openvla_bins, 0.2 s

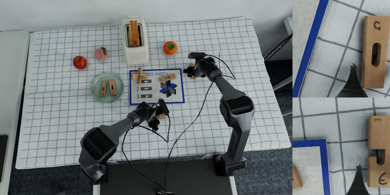R 269 -132 1039, 2 7 100, 100 2 -2, 45. L 33 110 968, 14 26 96, 39 87 -29, 46. Camera 974, -1 -31 -95

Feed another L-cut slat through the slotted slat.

128 129 128 128 128 128 118 128 128 128 128 128 128 118
